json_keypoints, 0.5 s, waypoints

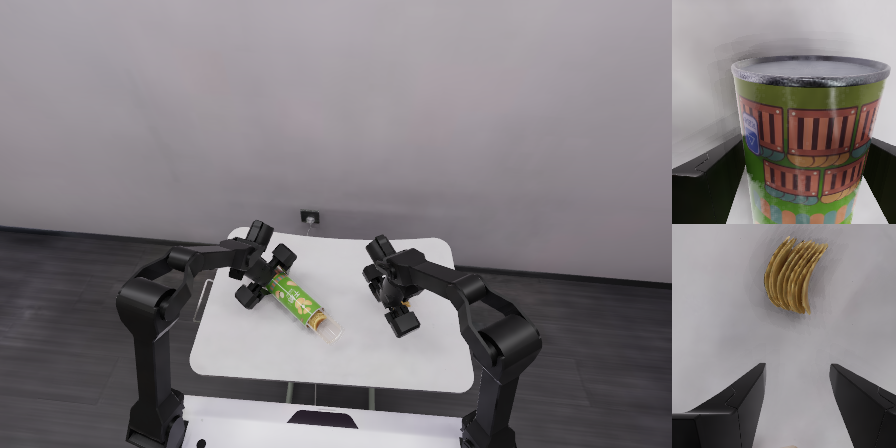R 315 -140 63, 8 4 -100, -88 -46 -9, 42. L 387 158 31, 22 -26 -94, 72 -61 34, 65. Camera -69 -21 890, 62 2 -78, 5 -100 1
{"right": {"points": [305.5, -144.3, 183.0, 342.4, -125.3, 66.1, 287.5, -153.9, 60.7]}, "left": {"points": [361.0, 189.7, 144.0, 418.0, 132.1, 45.6, 356.8, 184.3, 16.8]}}

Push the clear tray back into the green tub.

{"right": {"points": [183.3, -92.0, 161.4, 227.8, -40.4, 57.8, 189.2, -85.2, 37.7]}, "left": {"points": [362.2, 190.8, 144.4, 415.5, 134.4, 44.7, 358.7, 182.3, 18.4]}}
